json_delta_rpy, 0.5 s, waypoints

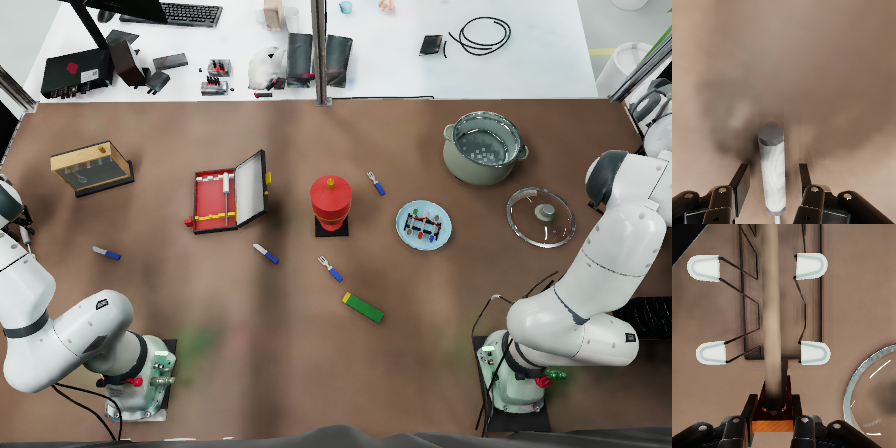R 547 -966 178, 0 -1 -100, -70 71 -1, 31. L 403 1010 14, -29 -17 -94, 52 -86 0, 44. Camera -150 -28 1208, 44 -1 -90, -1 -100 0

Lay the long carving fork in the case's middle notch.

{"right": {"position": {"x": 0.6, "y": 0.8, "z": -2.0}, "rotation": {"roll": -0.1, "pitch": -0.1, "yaw": 0.0}, "grip": 0.06}, "left": {"position": {"x": -0.2, "y": -0.2, "z": 0.2}, "rotation": {"roll": -0.1, "pitch": -0.1, "yaw": 0.0}, "grip": 0.45}}
